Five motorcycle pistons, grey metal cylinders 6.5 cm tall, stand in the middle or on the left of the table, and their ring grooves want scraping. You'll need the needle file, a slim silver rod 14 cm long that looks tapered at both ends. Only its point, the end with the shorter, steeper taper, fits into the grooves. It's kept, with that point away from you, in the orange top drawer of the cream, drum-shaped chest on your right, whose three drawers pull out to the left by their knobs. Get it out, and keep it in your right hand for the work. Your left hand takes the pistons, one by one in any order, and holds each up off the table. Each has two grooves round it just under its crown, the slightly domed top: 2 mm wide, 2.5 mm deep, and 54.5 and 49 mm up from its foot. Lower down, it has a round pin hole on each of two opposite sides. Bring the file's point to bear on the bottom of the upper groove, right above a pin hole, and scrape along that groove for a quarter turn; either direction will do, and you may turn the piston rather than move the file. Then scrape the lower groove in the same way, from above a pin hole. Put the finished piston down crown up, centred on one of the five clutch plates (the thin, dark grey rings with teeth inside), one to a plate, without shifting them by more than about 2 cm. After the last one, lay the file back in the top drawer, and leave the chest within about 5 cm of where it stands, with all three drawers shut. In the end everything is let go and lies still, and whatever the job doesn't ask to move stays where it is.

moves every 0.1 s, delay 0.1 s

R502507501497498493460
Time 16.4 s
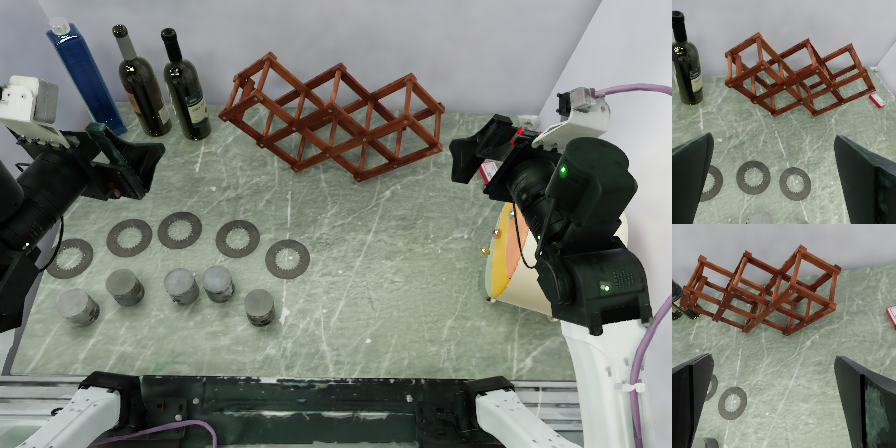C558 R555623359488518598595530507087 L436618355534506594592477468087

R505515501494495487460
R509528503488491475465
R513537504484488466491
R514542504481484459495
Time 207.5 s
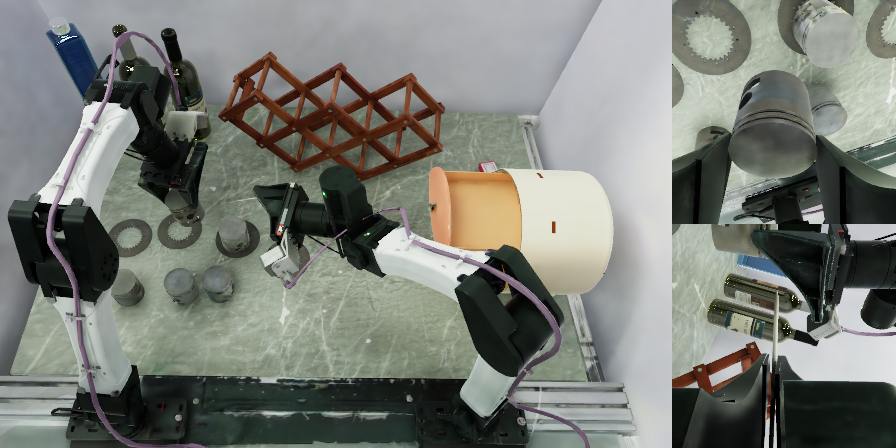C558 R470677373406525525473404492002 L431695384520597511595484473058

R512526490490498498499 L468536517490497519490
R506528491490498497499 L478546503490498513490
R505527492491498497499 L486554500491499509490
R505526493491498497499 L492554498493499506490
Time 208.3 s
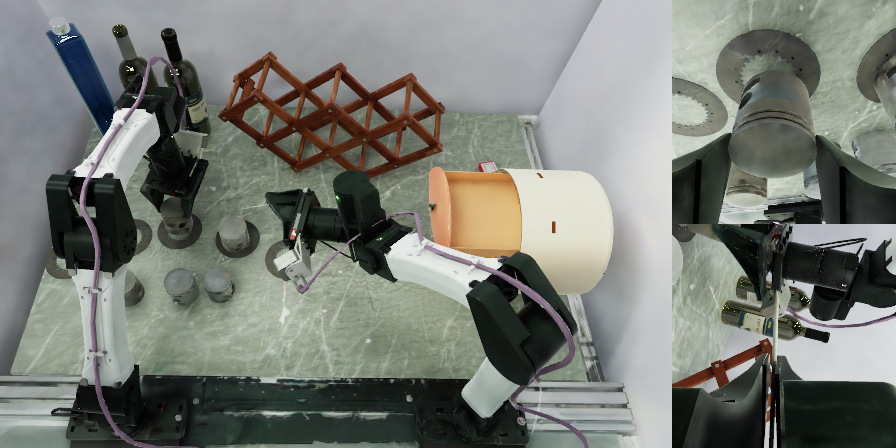C558 R474680370406526522473404498002 L423716390503600502597498476058

R500507500 L496513498497500503490
R500504501 L496512495495500503490
R500503501 L496512494495500503490
R500502501 L497511494495500502490
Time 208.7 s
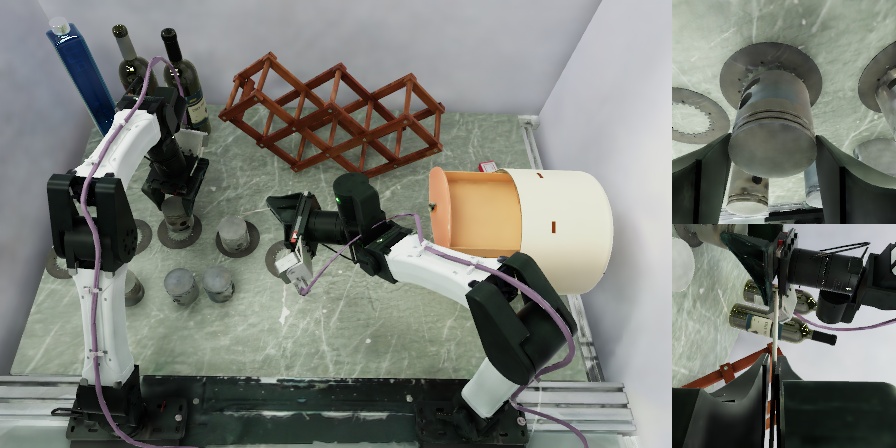C558 R474682370406528521472404500002 L423717391502600503597499477058

R499502502 L498509495496500502490
R499501501 L499505496497500501490
R499501501 L500501498
L500499498
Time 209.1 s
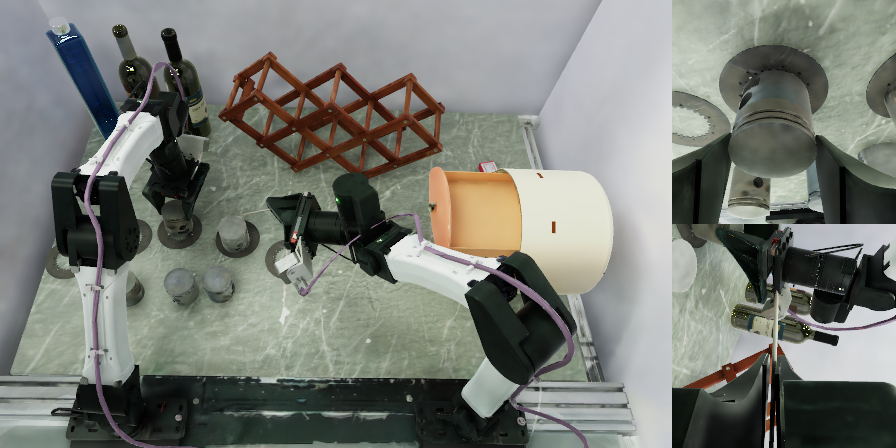C558 R474683370406528521471404500002 L422720391500600500597500477058

L501498498
L501498499
R500498501
R500498501
R500498501
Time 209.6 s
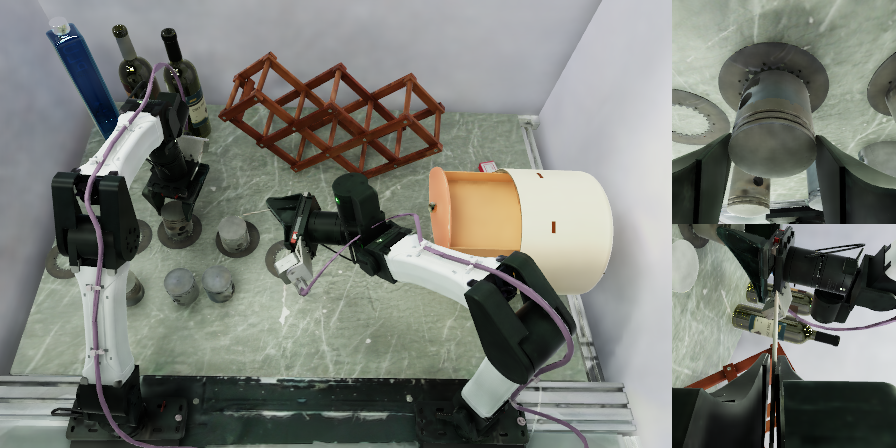C558 R474683370407528521471404501002 L422720390500600499597500477058

R500498501
R500498501
L500499502
L498501503
L496504503
L497506503
L497508503
L497509503
L497511502
L497510501
L497510500
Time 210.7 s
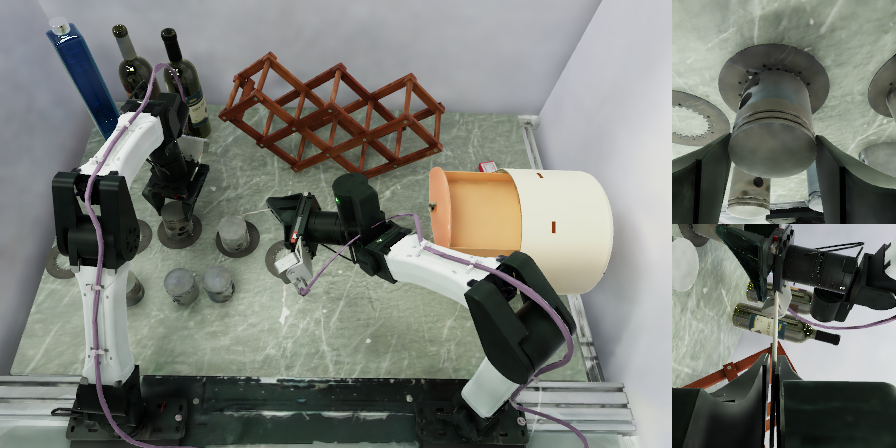C558 R474683370407529522471404501002 L422720390500600500597500477058

L497508500500500500516
L497507500500500500516
L497507500500500500515
L497507500
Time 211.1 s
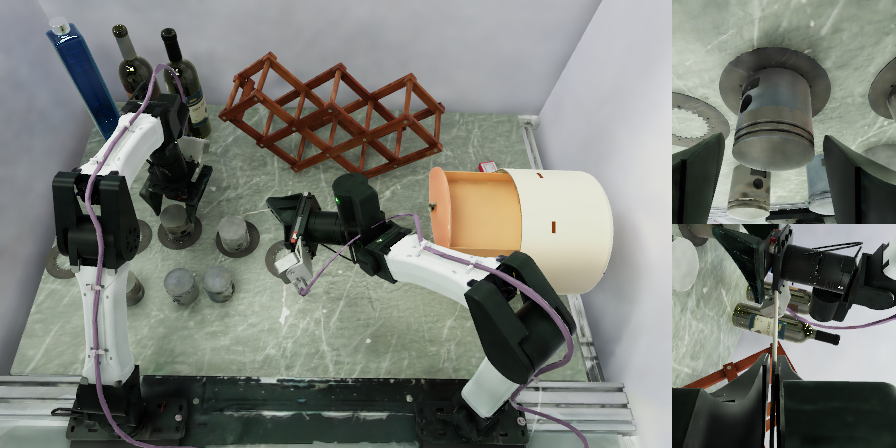C558 R474683370407529522471404501002 L422721390500600499597500477071

L497507500
L498505501
L500503502
L500501502
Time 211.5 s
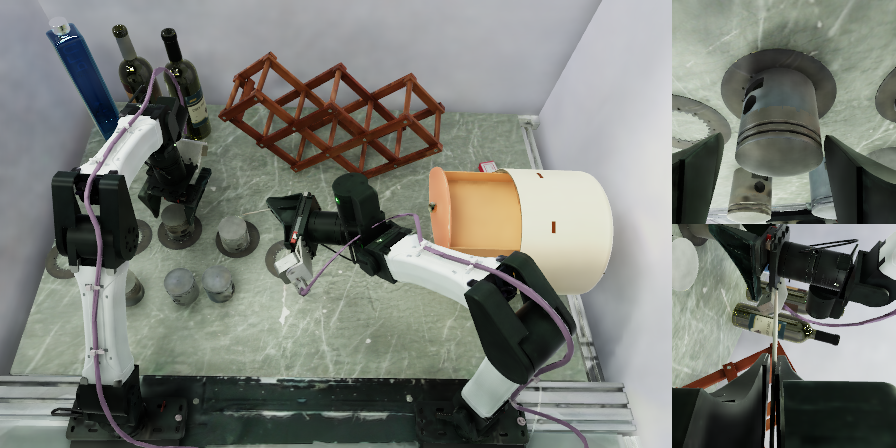C558 R474683370407529522471404500002 L421722390500600499597500477072

hold
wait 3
L502498496499497500500
L504497493499494500500
L504497493499494500500
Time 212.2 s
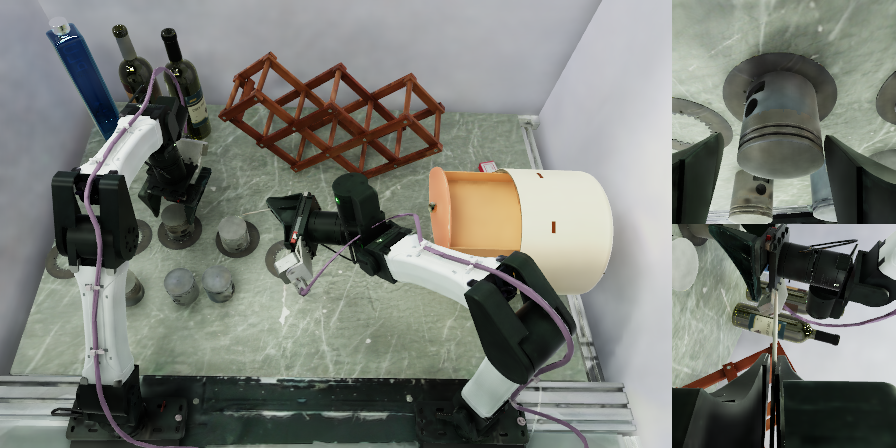C558 R474683370407529522471404500002 L421723390500600500597500477072

L504496494500495500500
L504493498501496500500
L503492499502497500500
L503492500502497500500
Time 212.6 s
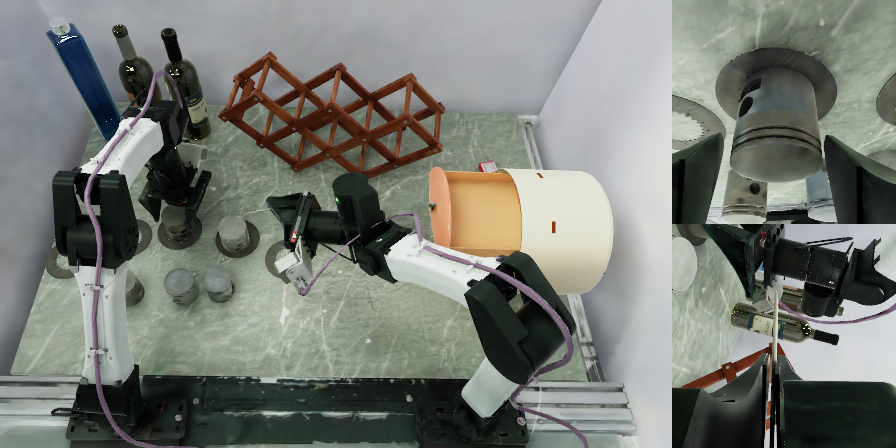C558 R474683370407528522471404500002 L421724389500600497598500480072

L502492500502498500500
L502491501
L501491501
L501492501
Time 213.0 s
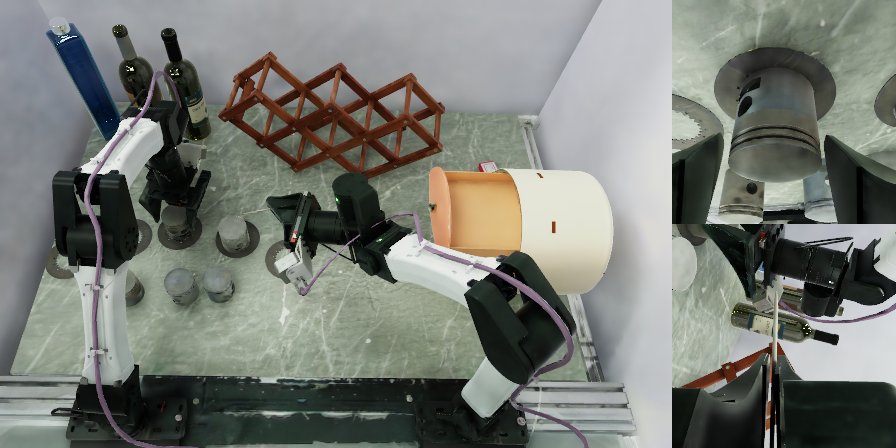C558 R474683370407528522471404500002 L421724389500600497598500482072

L501493501
L501496500
hold
hold
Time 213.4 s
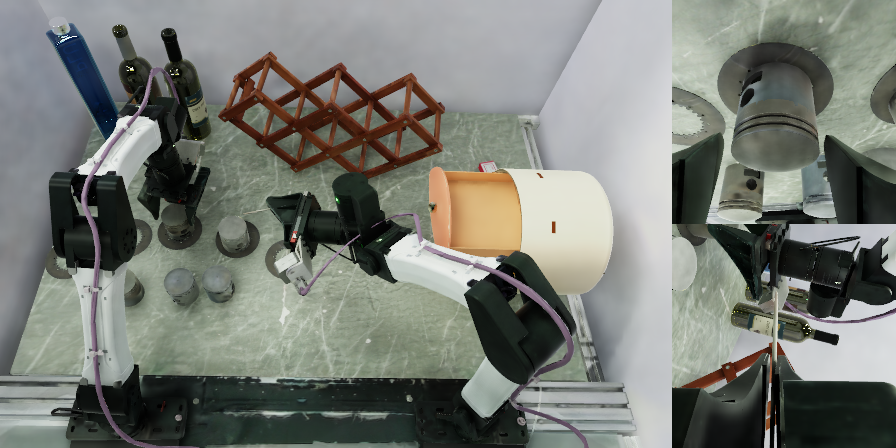C558 R474683370407528522471404500002 L421722389500600500598500482072

hold
L501501500500500500460
L500501500500500500460
L501501500500500500460
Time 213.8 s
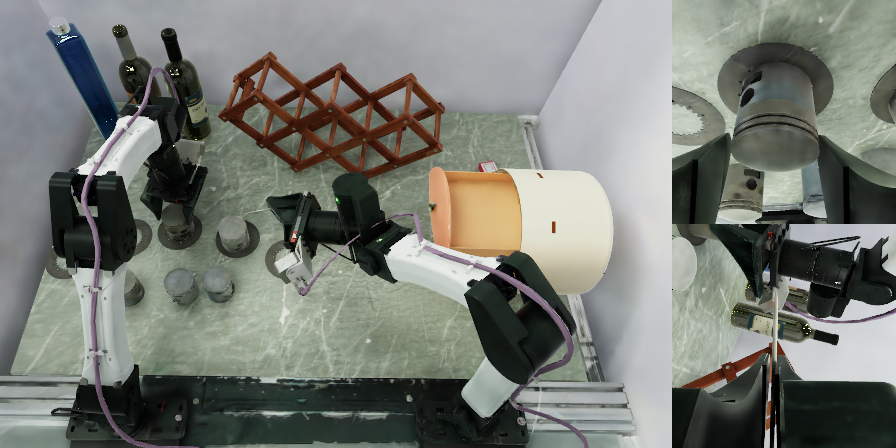C558 R474683370407528522471404500002 L421722389500600500598500482059

L500501500500500500460
L500501499500500500460
L500501499500500500460
L500488499
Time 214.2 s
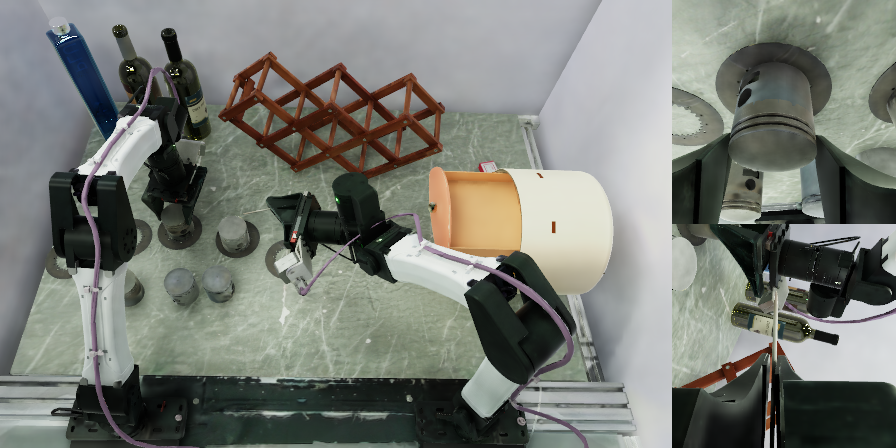C558 R474683370407528522471404500002 L422722389500600499598499482058

L500474499
L500453500502500500490
L500433502504500500490
L502434498504504499490
L503441490503507499490
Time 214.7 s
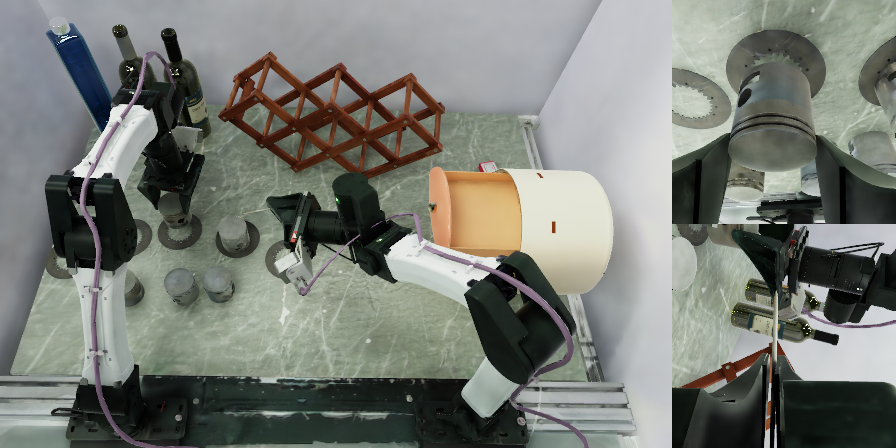C558 R474683370407528522471404500002 L422711391501600503598500482058

L507462479501516498490
L510475475502524498490
L516483472507536496490
L522487473510545494490
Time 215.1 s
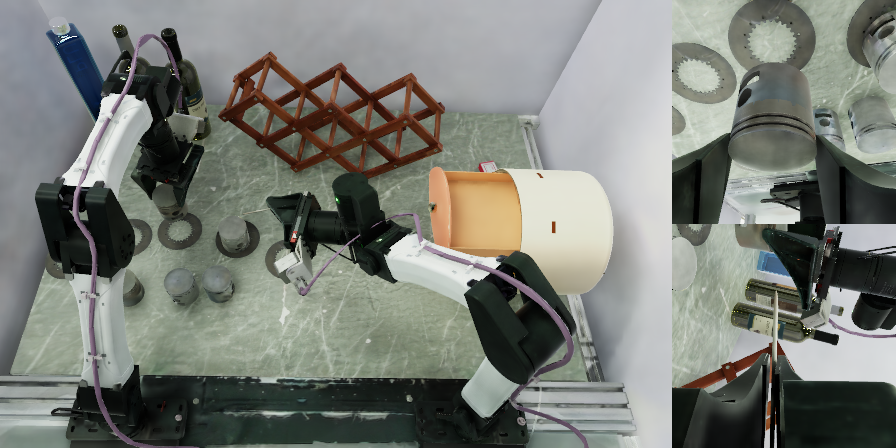C558 R474683370407528522471404500002 L423701386501600504595500470058

L526489478514552491490
L529489485517556490490
L530492487518558489490
L530494487517558489490
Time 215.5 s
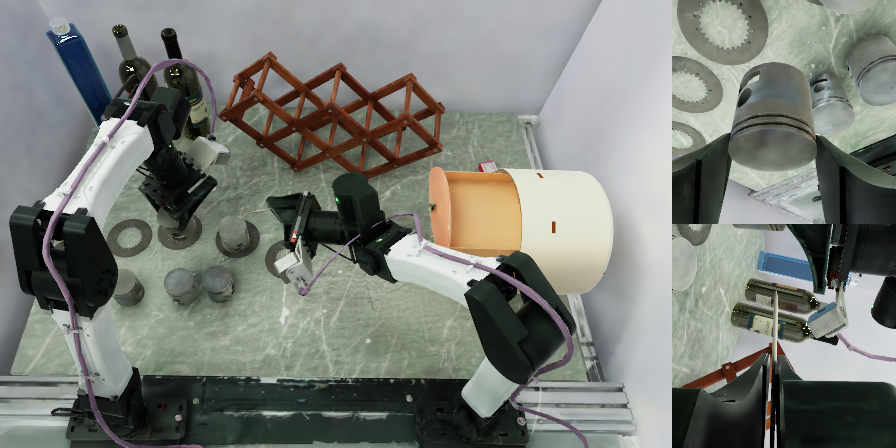C558 R474683370407528522471404500002 L430698373509599508572498430058

R490500502501499500499 L531494486517559489490
R480500504503499499499 L532494487517559489490
R473501506505498499499 L531494488516555489490
R472506506505499498499 L530494490514551489490
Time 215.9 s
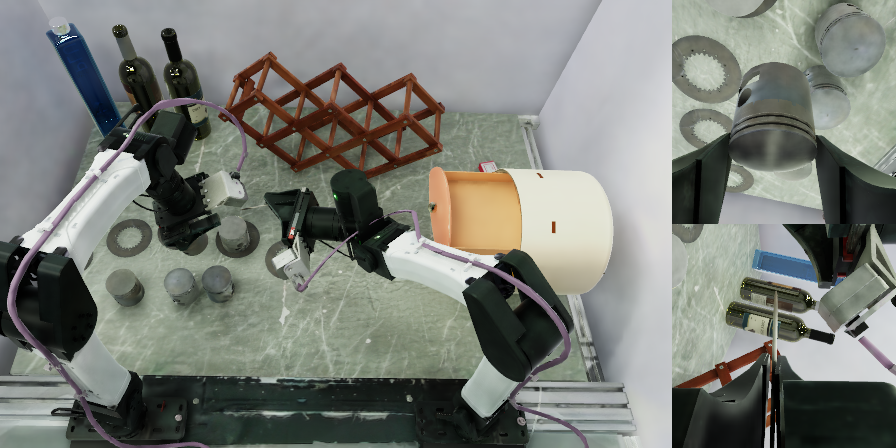C558 R472681372406527522472404498002 L436698364522597510526504404058

R480509501503499498499 L529491498512540490490
R488506500 L529489505510531491490
R494502499 L530485512507520493490
R495500499 L529482517505513493490
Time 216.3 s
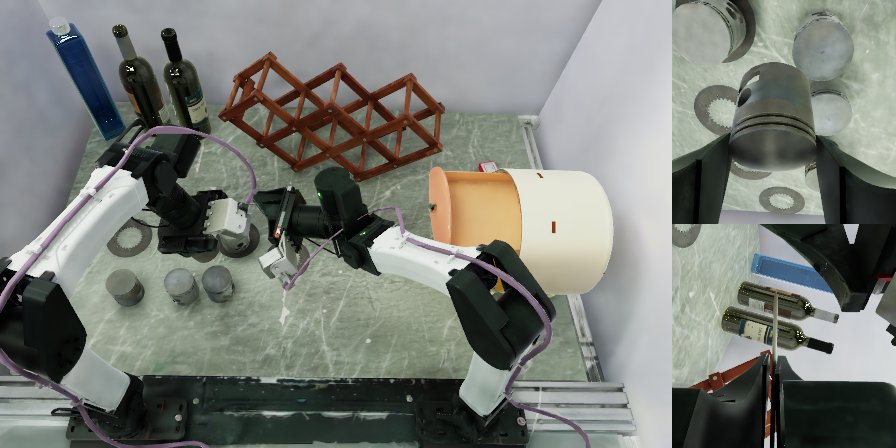C558 R467683373407529522470405496002 L442696360530595508491511401058

R495500499 L527481520504507494490
R495500499 L523487519502504494490
R496501499 L517496512499503496490
R497501499 L512500507498502496490
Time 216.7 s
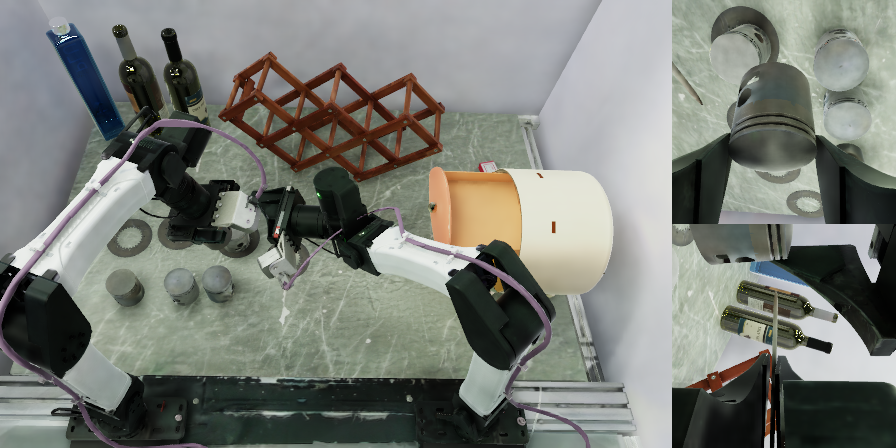C558 R467683373407529522470405496002 L448691364532594511484517403058

R498501500 L510500506499502496490
L509498507500501496490
L510498508500501495490
L510498508500501495490
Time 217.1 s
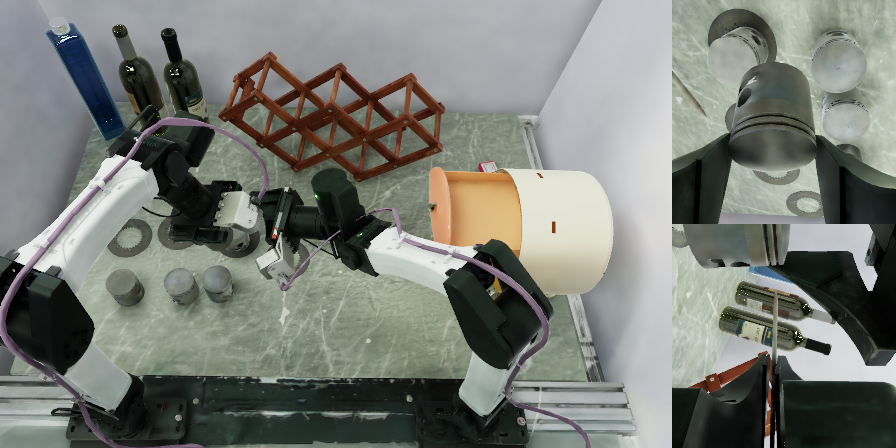C558 R466683373407528522470405495002 L448692364532594509483515403058

L509499507500501496490
L507499505500501497490
L504499503
L502499503
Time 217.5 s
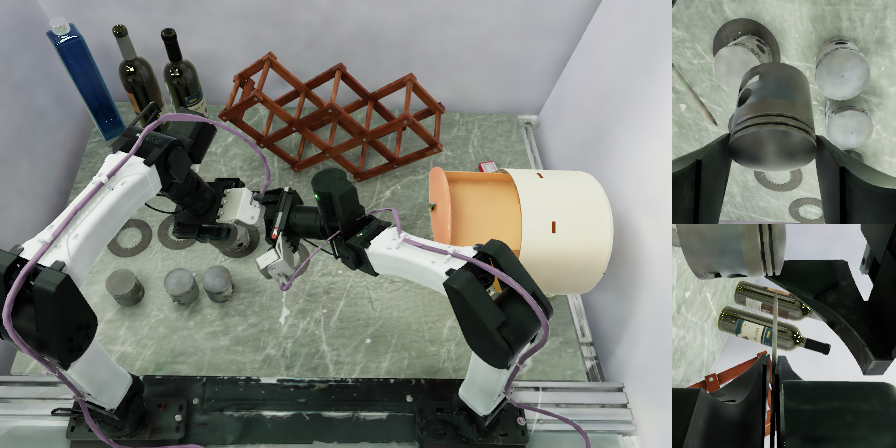C558 R466683373407528522470405495002 L450692365535593508483515403058

L501499502
L500500502
L500500502
hold
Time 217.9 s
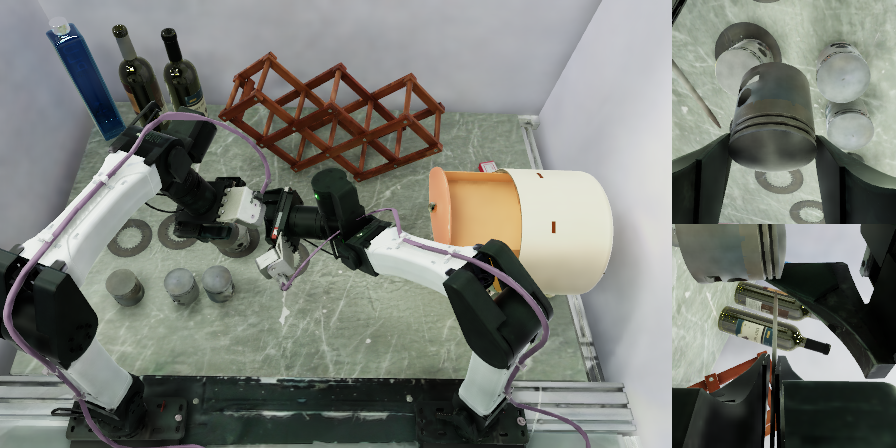C558 R466683373407528522470405495002 L450691365536593508483515403058

hold
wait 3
L498499500
L498498500500502500490
L497497500
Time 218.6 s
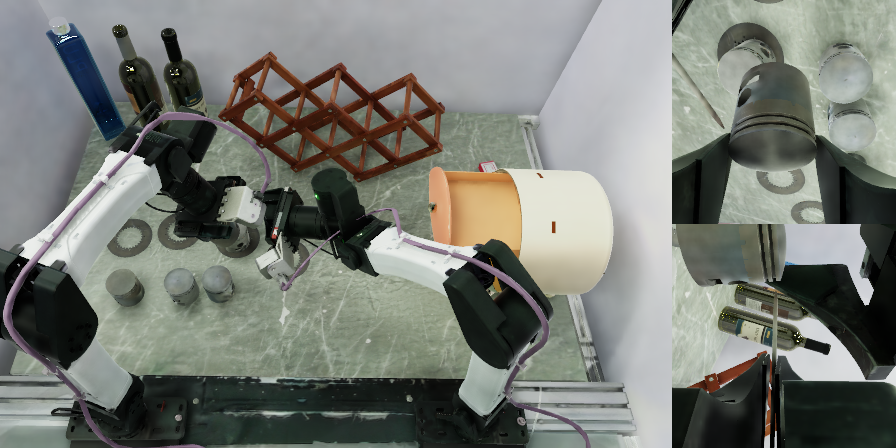C558 R466683373407528522470405495002 L451691366536593509483516403058

L497496500501503500490
L496497499
L496498497
L496498497
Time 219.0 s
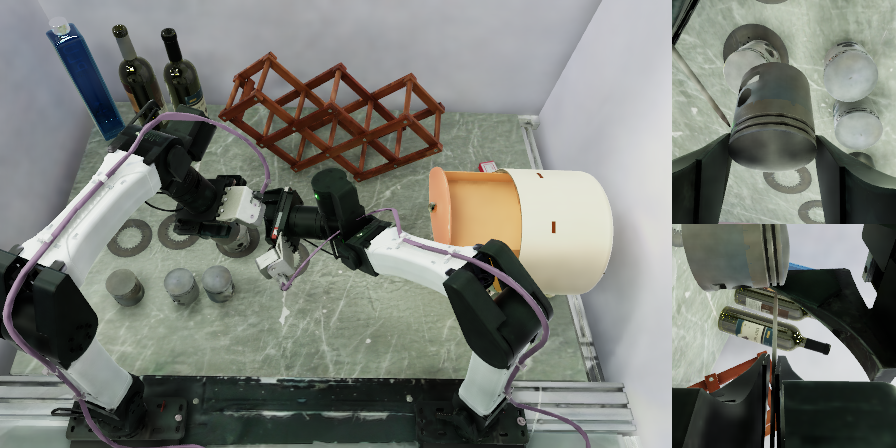C558 R466683373407528522470405495002 L451691367536593509480518404058

L497498497
L497498496
L497498496
L497499496
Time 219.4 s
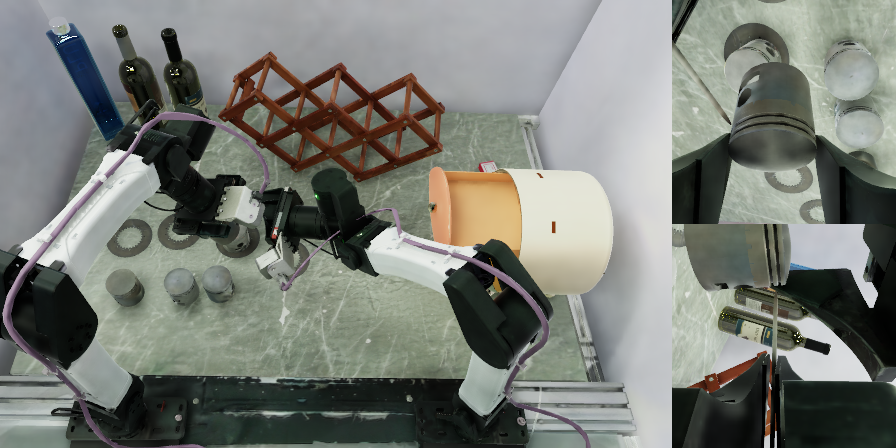C558 R466683373407528522470405495002 L450690367536593509480517404058

L498499497
L499498499
hold
hold
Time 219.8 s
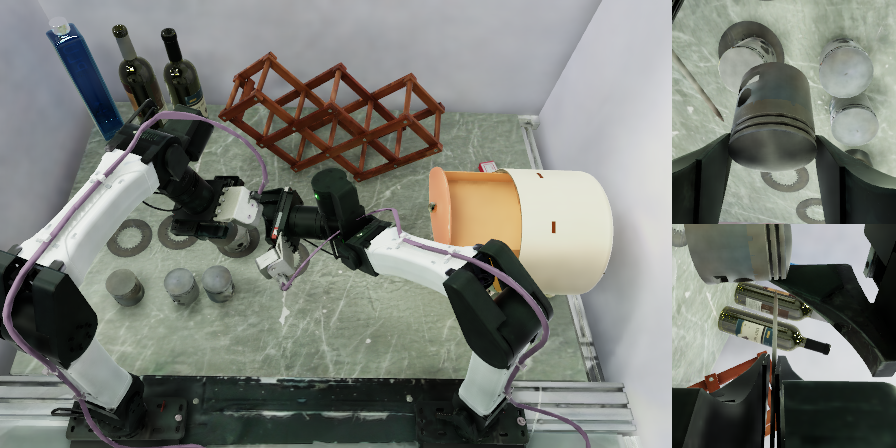C558 R466683373407528522470405495002 L450690366536593508480516403058

hold
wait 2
L500500502503507501490
L501499504506514502490
L502499506508519502490
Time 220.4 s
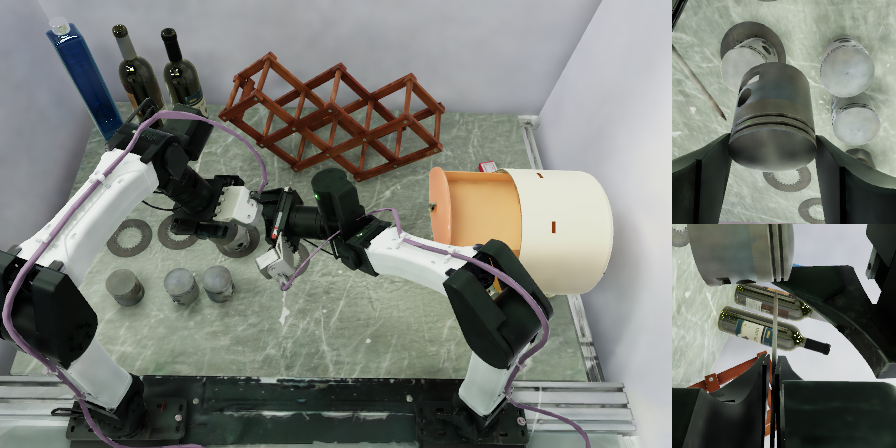C558 R466683373407528522470405495002 L450690366536593508477517404058

L502499507509522503490
L503498506509523503490
L503498506509523503490
L503499505508519502490
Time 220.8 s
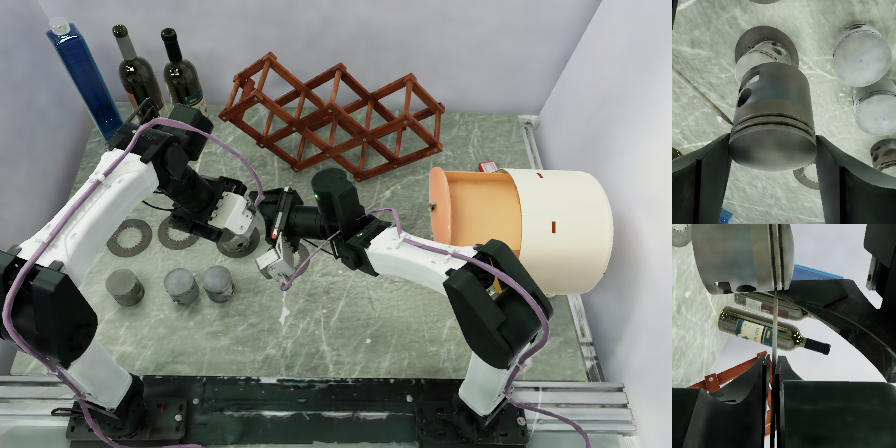C558 R466683373407528522470405495002 L450690368536593508459523412058

L502499504506515502490
L502499503505511502490
L502499502504509501490
L501500502502504500490
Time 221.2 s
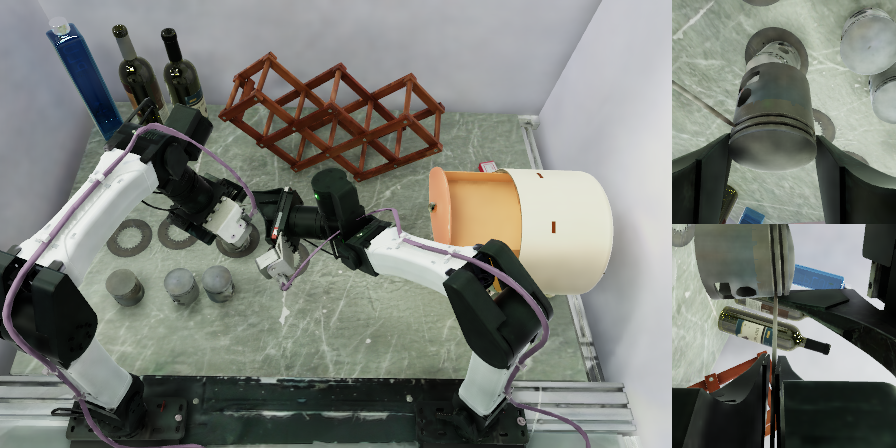C558 R466683373407528522470405495002 L451689368536593507447527419058

L501500501501499500490
hold
hold
hold
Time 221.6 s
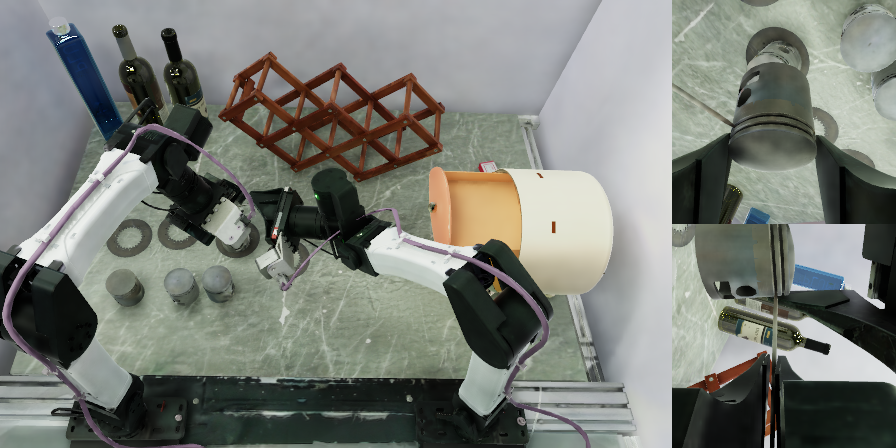C558 R466683373407528522470405495002 L450689369536593507446527421058

hold
hold
hold
hold
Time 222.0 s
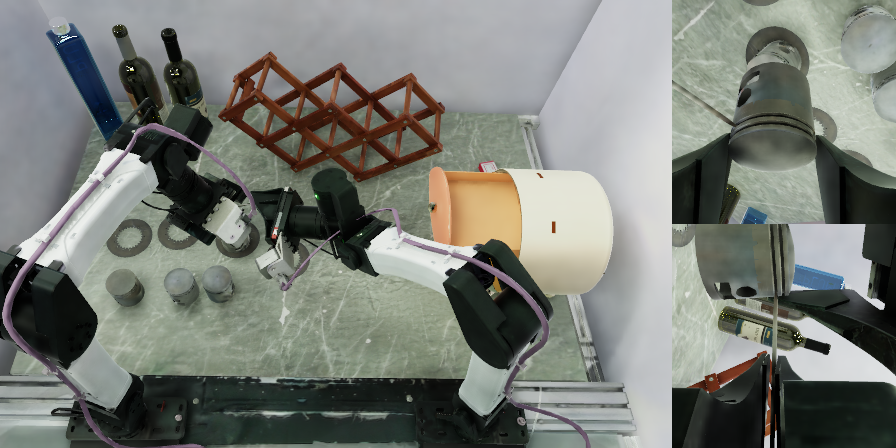C558 R466683373407528522470405495002 L450689369536593508447527420058

hold
L500499501500498500490
L500498501499496500490
L500498502496490499490
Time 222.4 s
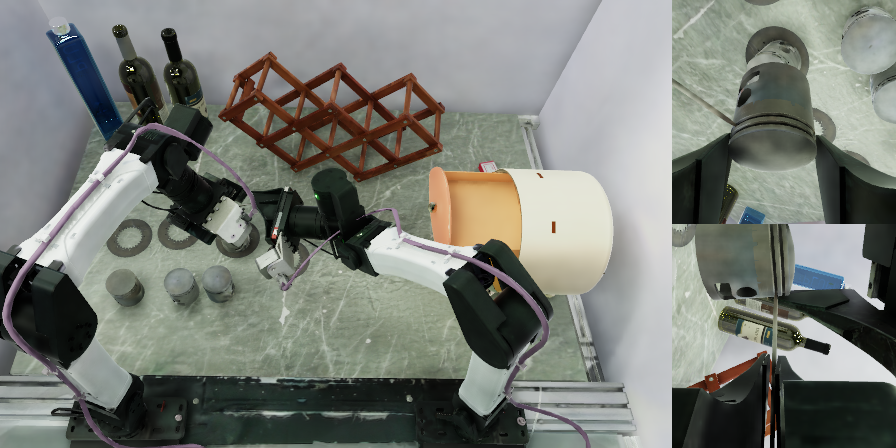C558 R466683373407528523470405495002 L450689369536593508448527419058

L500498502494484499490
L501499503490475498490
L502501503487468497490
R501503499 L502503504485463497490
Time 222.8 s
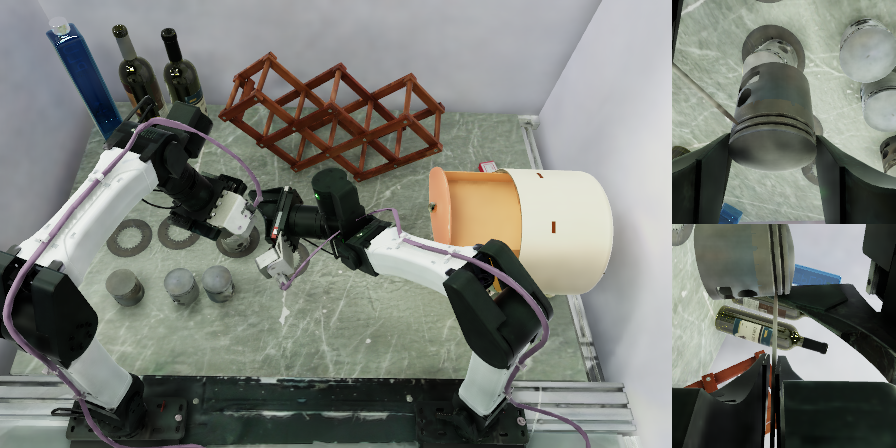C558 R466682373406527523471405494002 L450689369536593509462524411058

R501503499 L501503503483461496490
R500502499 L500501503483459496490
R500502499 L499499503482459496490
L500498503482458496490
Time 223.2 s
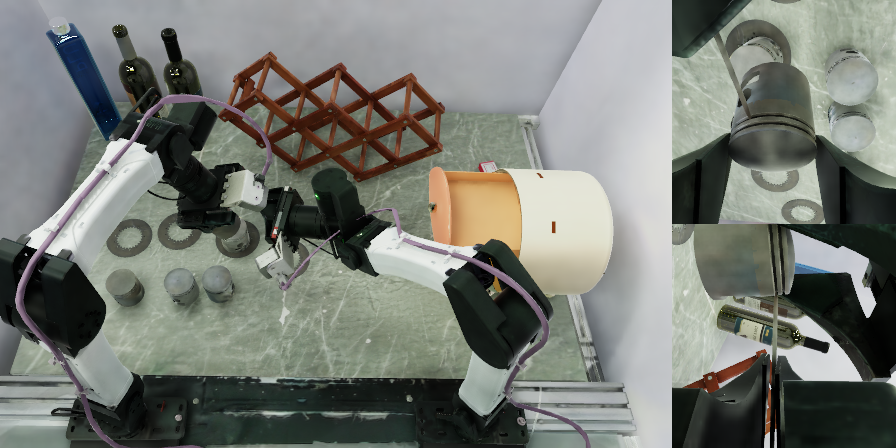C558 R466682373407528523470405494002 L451689369536593509497511401058

R500501498 L500499504483457496490
R500502498 L499501504483456495490
R500502498 L500502505483456495490
R500501498 L500502505482456495490
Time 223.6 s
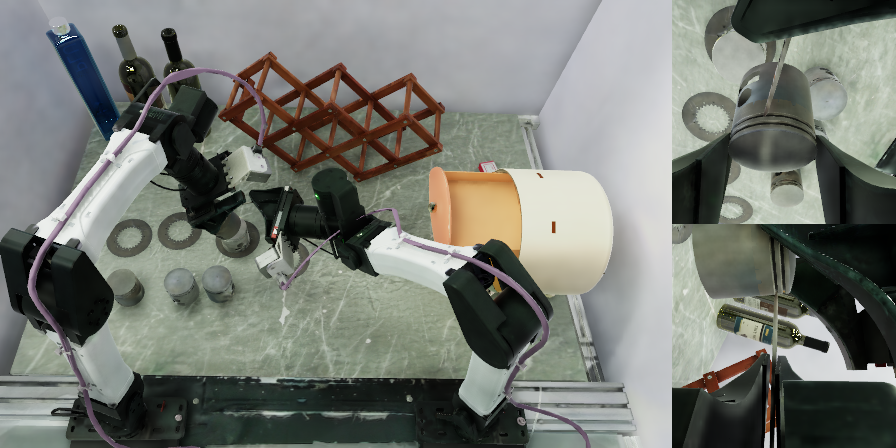C558 R466682373407528523470405494002 L451689369536593509535495407058

L500502506482456495490
L500500504482455495490
L500497502481455494490
L500497502483459494490
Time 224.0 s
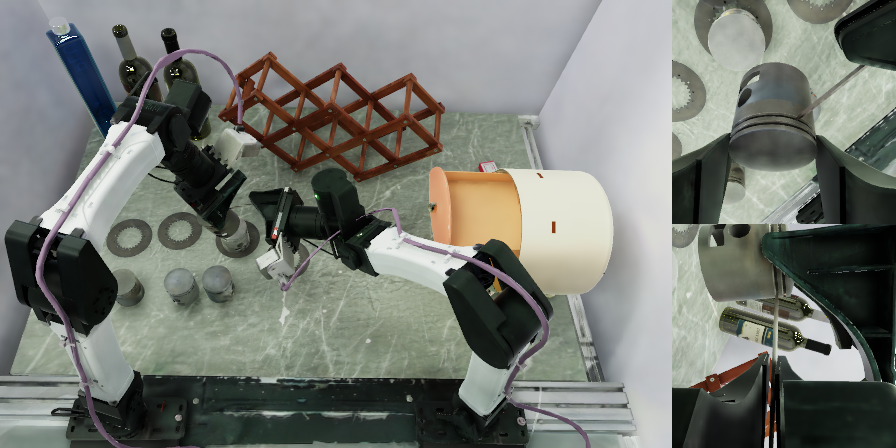C558 R466683373407528522470405495002 L450689371535593510569481430058

L501498501484464495490
L502499501487473496490
L503500501490480496490
L502501501493487497490
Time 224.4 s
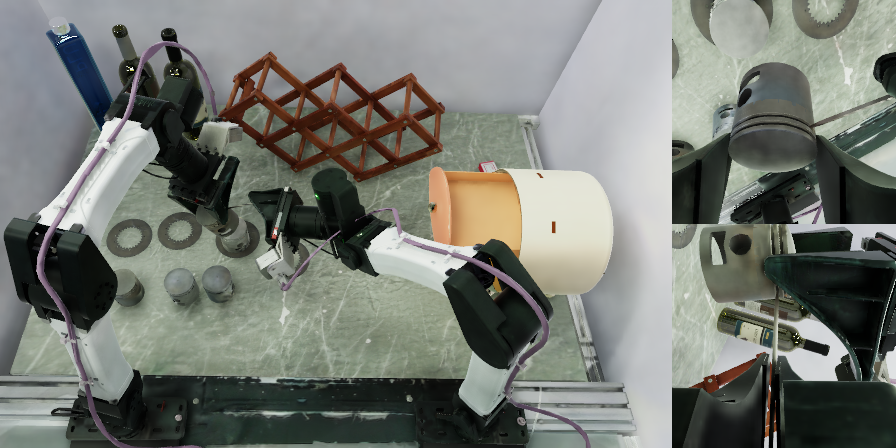C558 R466683373406528522470405495002 L450689371534593511587473459058

L502500501495492497490
L502501501496495498490
L502501501497497498490
L502501501497498498490
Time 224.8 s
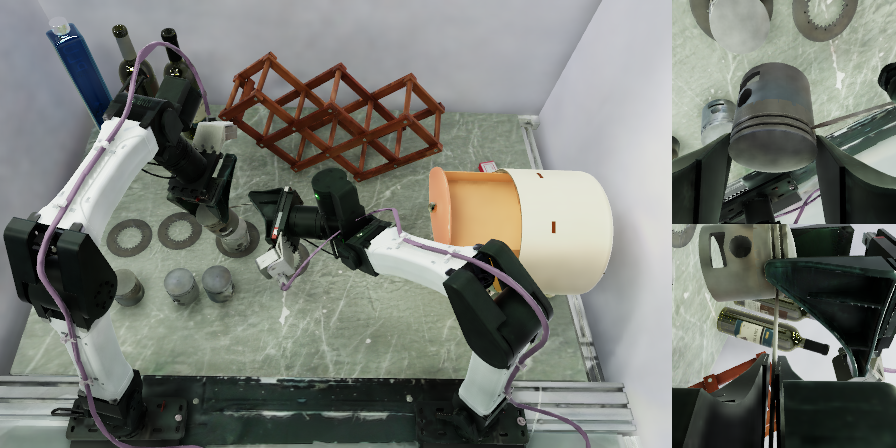C558 R466683373406528522470405494002 L450689371534593510590471466058

L502501501497498498490
L502501501497499498490
L502500501
L502499501
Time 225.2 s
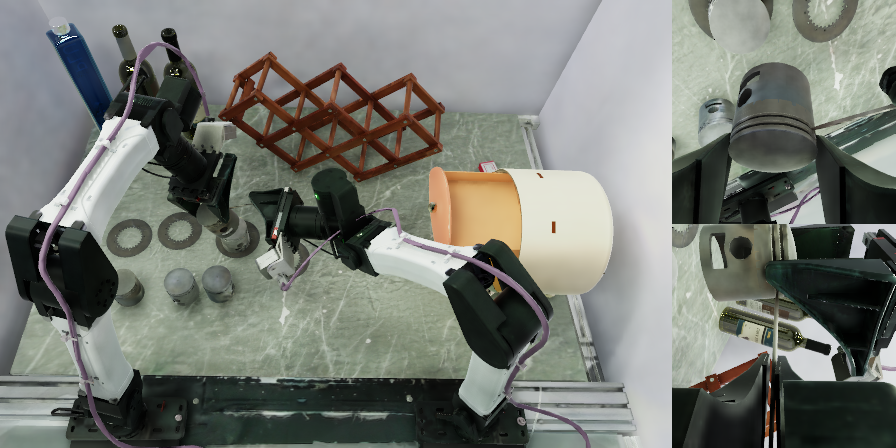C558 R466683373407528522470405495002 L450689371534593509590470468058

L502498499
L502498498
L502498498
L502498498
L494501496
L486505494
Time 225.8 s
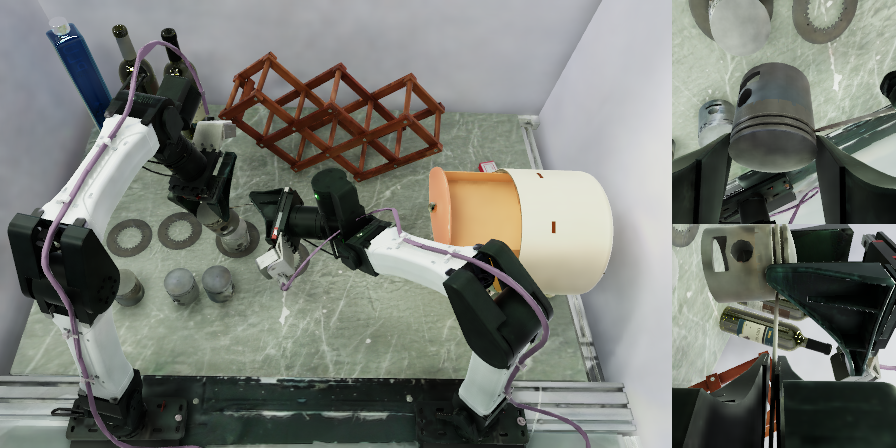C558 R466683373407528522470405495002 L450689372535593509590469469058

L475510491
L463516488
R510487504498501501499 L459515495501503507490
R519473508495501502499 L461511503502505510490
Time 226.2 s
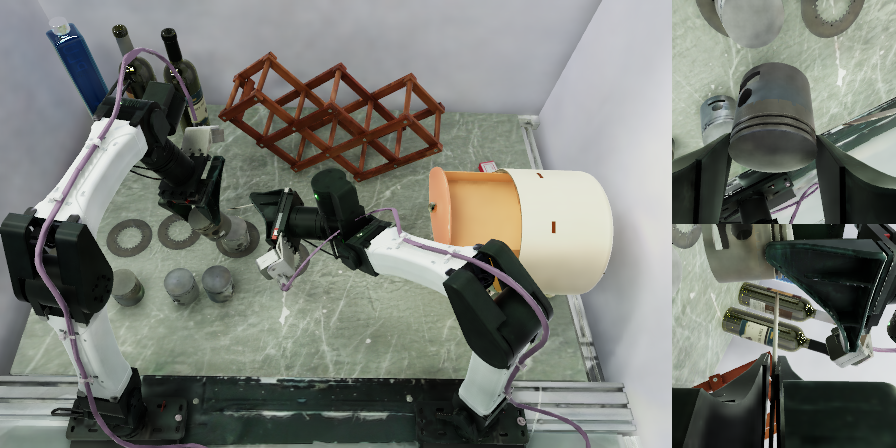C558 R466684373407530522469405496002 L444693371538592506590465473058

R535453513491503504499 L461510520501508518490
R546432519489504506499 L455513533498509526490
R543430519490504507499 L450521538494509531490
R534442512490502506499 L446528533491509533490
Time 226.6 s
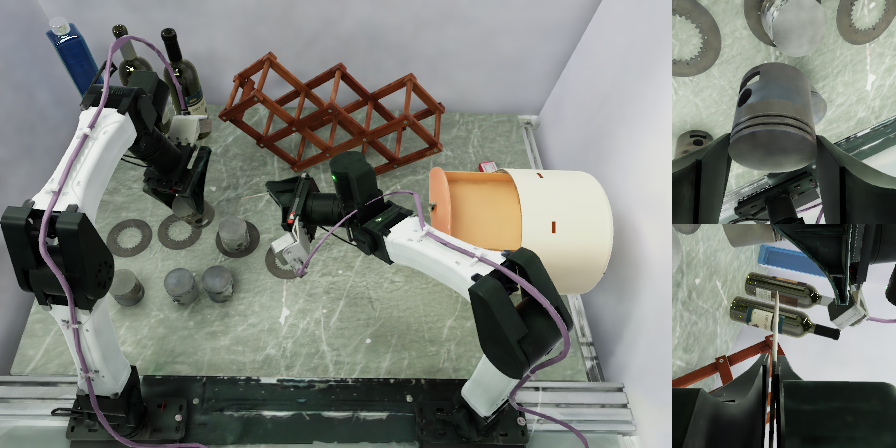C558 R476674376407530523470405505002 L436693380530595510591474467058

R518472502491499503499 L450533516490507530490
R508494499491498501499 L455533505490506526490
R504500499494499500499 L465541495492505520490
R503495502 L473550494494504516490
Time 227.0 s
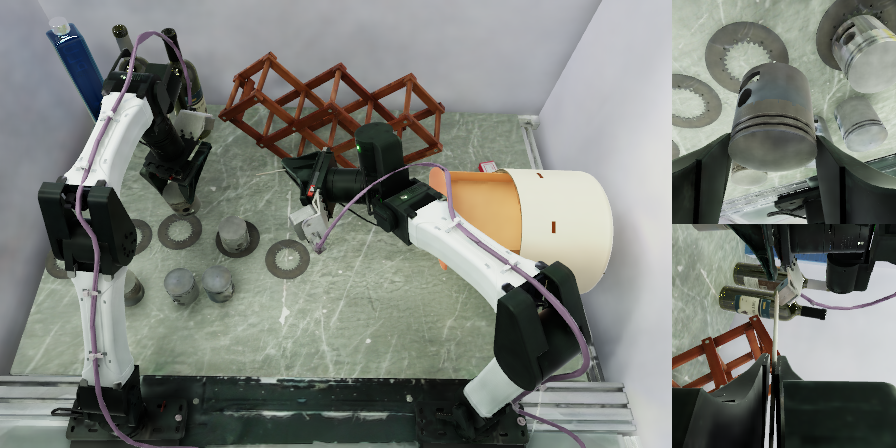C558 R482664378407529522473404511002 L427702390512599504593490464058

R503492504 L478552493495503513490
R502490505 L481546496498503511490
R502489505 L482527501501503510490
R501491504 L483516501501503510490
